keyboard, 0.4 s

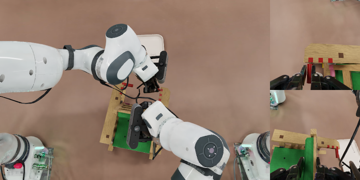R -19 740 176, -48 78 41, 15 -38 91, 26. L 67 839 318, 39 90 -19, -19 -12 -97, 11. Camera 1034, -2 94 35, 100 2 0

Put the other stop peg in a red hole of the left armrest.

R> d1 f1 w1 x26 L> x11
